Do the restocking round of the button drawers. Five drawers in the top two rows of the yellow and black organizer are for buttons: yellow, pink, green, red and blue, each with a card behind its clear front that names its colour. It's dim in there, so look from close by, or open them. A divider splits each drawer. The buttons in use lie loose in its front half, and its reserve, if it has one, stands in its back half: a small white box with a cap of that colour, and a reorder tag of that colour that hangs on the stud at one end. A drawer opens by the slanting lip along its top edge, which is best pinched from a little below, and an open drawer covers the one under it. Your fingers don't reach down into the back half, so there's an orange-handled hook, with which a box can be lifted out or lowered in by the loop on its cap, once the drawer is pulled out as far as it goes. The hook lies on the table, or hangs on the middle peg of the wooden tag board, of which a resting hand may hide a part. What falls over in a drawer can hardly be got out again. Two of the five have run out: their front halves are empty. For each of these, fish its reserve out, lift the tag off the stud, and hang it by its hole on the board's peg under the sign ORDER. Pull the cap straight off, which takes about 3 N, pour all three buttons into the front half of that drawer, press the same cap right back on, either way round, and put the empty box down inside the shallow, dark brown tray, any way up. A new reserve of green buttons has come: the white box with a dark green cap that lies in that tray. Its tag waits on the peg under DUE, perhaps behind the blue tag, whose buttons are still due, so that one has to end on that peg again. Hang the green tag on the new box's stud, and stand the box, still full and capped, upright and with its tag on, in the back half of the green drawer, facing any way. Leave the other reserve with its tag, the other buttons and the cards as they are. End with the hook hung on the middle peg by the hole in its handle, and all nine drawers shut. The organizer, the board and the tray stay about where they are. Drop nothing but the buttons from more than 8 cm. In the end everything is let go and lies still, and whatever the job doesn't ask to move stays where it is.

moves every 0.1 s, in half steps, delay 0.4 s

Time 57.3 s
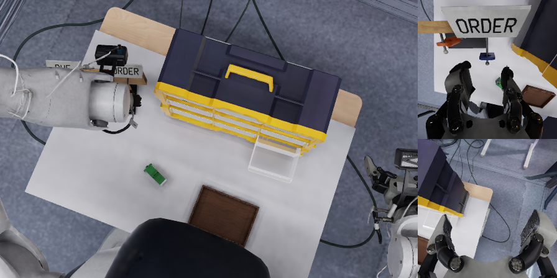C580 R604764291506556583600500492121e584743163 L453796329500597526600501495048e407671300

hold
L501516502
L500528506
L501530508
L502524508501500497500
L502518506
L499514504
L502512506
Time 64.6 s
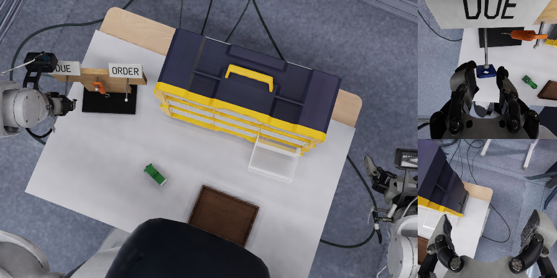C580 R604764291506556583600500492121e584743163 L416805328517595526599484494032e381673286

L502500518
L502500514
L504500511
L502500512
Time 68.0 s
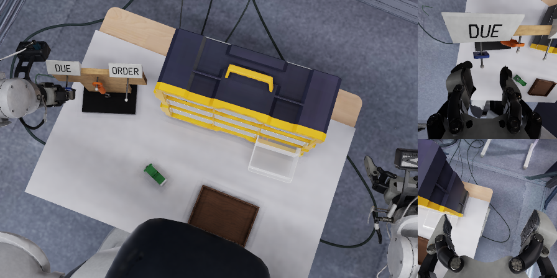C580 R604764291506556583600500492121e584743163 L418795332526592529597474495043e376670280

L572504475508488466500
L546506481503492478500
L543512478502494480500
L559510481507492475500
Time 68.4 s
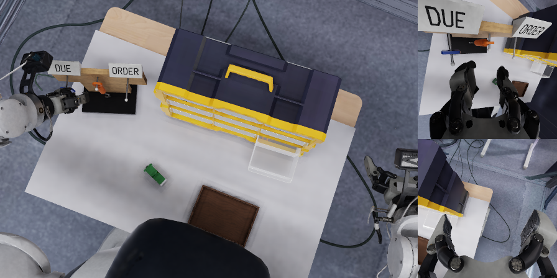C580 R604764291506556583600500492121e584743163 L430791329545580539587451499033e368676272

L549514476504496480500
L550518474504494480494
L560514479508490472494
L545514477502496480500
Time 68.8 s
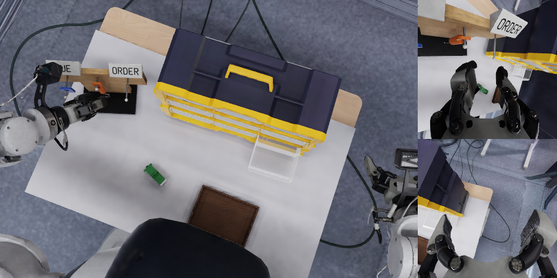C580 R604764291506556583600500492121e584743163 L442791326557567547576435501031e369682274

L541516478503496482500
L555508489510490472500
L566514477511490467500
L560518479509490468500
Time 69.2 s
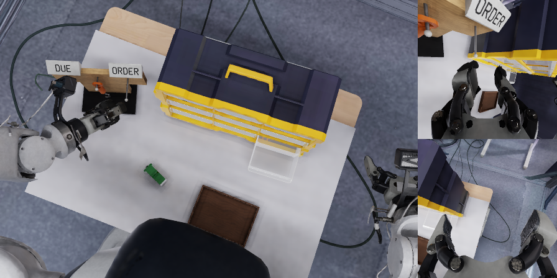C580 R604764291506556583600500492121e584743163 L452792323564554554564423500026e377687284

L557516482509490468500
L554512485511488469500
L552512486511488469500
L549510489511488467500
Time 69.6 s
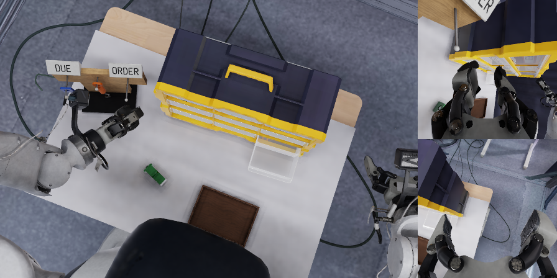C580 R604764291506556583600500492121e584743163 L463794321570538561549413498025e385698290

L546510492513488469500e526592456
L546510492513488469500e524594444
L539510498511484467500
L540508500511486469500
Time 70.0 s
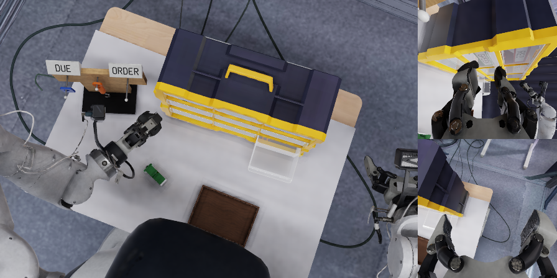C580 R604764291506556583600500492121e584743163 L475795318571512569524403492025e397718290

L525506500507492483500
L512502513503496495500e497524471
L508496525e485514478
L501496529501494497500
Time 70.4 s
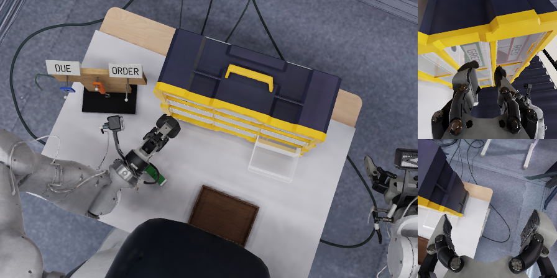C580 R604764291506556583600500492121e584743163 L485796317565488575501401484025e404734281

L501496523
L505496517
L507494517501498497500e492512482
L507494517e490516476
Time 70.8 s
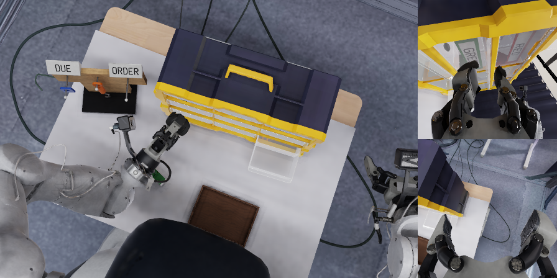C580 R604764291506556583600500492121e584743163 L489796319563483576496402481025e407740276

L497500518
L499500517499496498500
L501498510501498497475
L502496506502500499475e498504492
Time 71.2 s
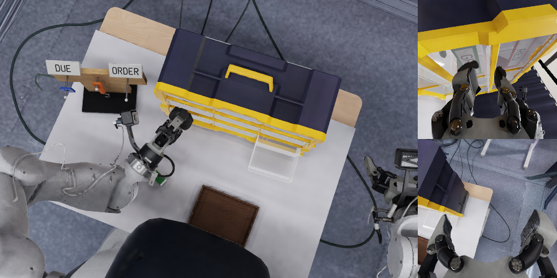C580 R604764291506556583600500492121e584743163 L491795322563481576494402481025e407741275

L497498505500498500488e493504492
L497502503501498502493
L497502503501498502493
L497500503501498502493
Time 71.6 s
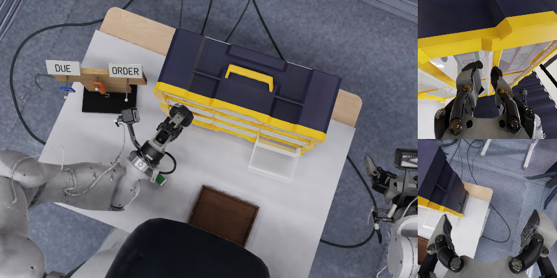C580 R604764291506556583600500492121e584743163 L492795324562481576493402481010e407743273

L497500503
L497502503
L497502503
L497500503
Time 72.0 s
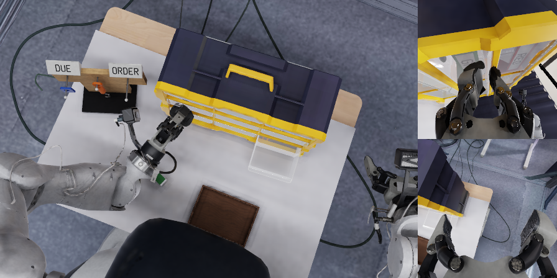C580 R604764291506556583600500492121e584743163 L492794324561480576493402481008e407743272

L497500503
L497500503
L497502503
L497502503
L497500503
L497500503
L497500503
L497500503
L497500503
L493500492
L490500482
L485500465
L481500454
L477502442e465512455
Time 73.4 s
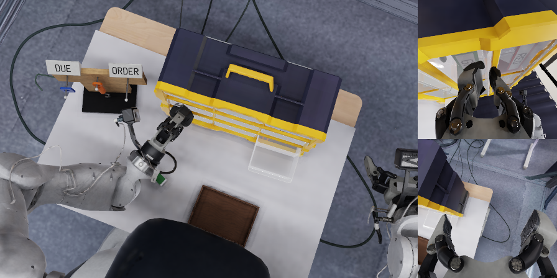C580 R604764291506556583600500492121e584743163 L492795323561481577494402480008e406743272

L476502436e462512447
L475502441
L478500450
L483500461
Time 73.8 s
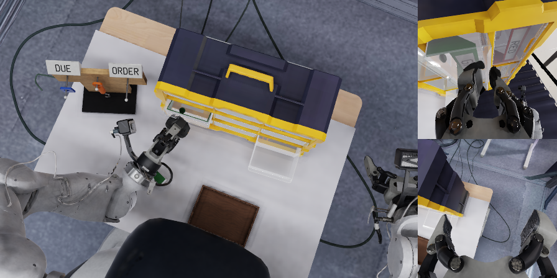C580 R604764291506556583600500492121e584743163 L489795315562481576494402480008e403744268

L490502480e483506468
L491500484e484506463
L488500481
L490500480
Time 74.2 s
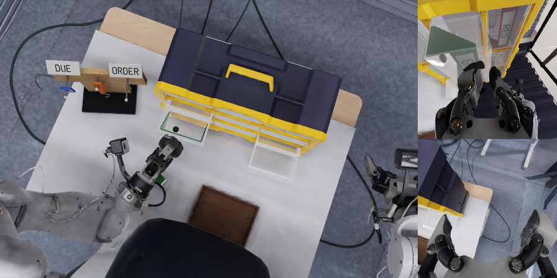C580 R604764291506556583600500492121e584743163 L485795303562481576494402480008e397745261

L491500486
L492500488
L493500490e489504472
L493500490e488504468
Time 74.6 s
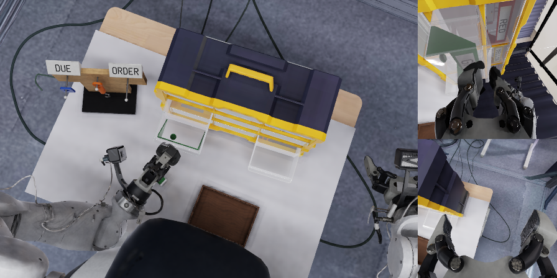C580 R604764291506556583600500492121e584743163 L484795299562481576494402480008e394746255

L490500488
L494500494
hold
hold
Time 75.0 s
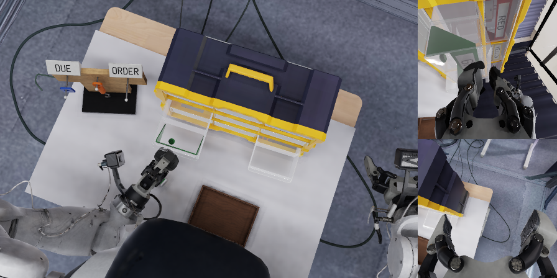C580 R604764291506556583600500492121e584743163 L483795296562481576494402480008e393746252

hold
hold
L500500500499500498515
L500500500499500498515
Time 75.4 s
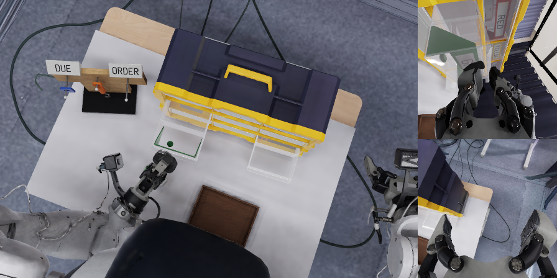C580 R604764291506556583600500492121e584743163 L482795295561481577494402480008e392747250

L502500499500500500512
L503500497
L503500497
L505500496
L506500498
L506500498
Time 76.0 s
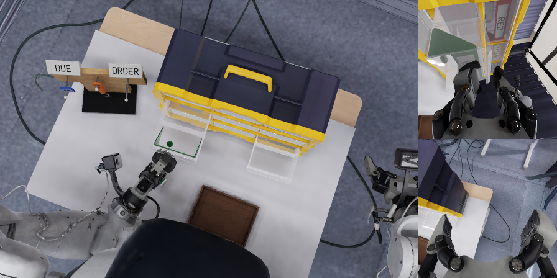C580 R604764291506556583600500492121e584743163 L481795295560481577494402480021e392747250

L504500499
L504500499
L504500499
L504500499
L506500498
L504500499
L504498499
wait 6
R475504500507502515487 L484500484
R448506502511502528487 L466500467
R435510500513502534478 L462508472504498513500
R435506500513504534485 L469510487510494526500
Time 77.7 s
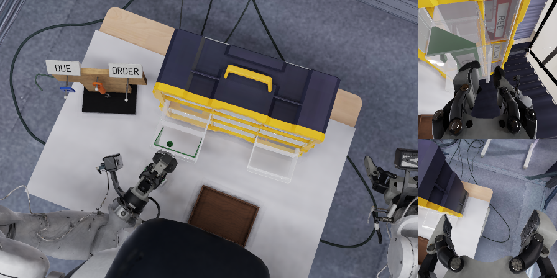C580 R604764291506556583600500492121e584743163 L481795295561481577494402480022e392747250

R433508500513504534478 L474506498515494529505e476488476
R427506502515502533485 L477506499516494531505e477488474
R423510501513502534479 L471508503514490531505
R420510500512502532486 L474506504513492529500
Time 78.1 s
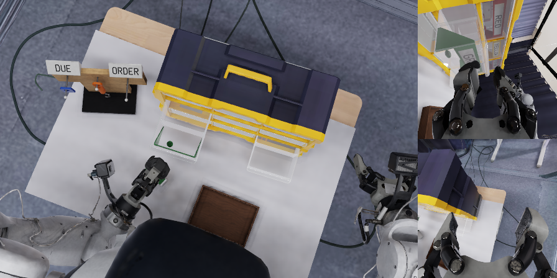C580 R594766292498550587598520491099e577747162 L476795291561482577501403477022e389745248

R446506500507502521492 L482504502510496518500
R446506500507500521487 L480504504509496516500
R434502502510502526488 L475508508512494524500e485490486
R439506498509500522493 L476506510509496520500e484490484
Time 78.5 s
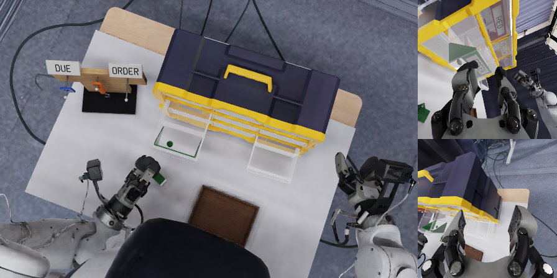C580 R581767292490539591590543492074e566752159 L472796291561487578524409466027e384743245

R439506500509500522487 L472508511509494520505
R432506503510502526488 L469510514512494524505
R437510501507500523493 L475508512510496520500
R439512500508502525487 L468508519511496522500
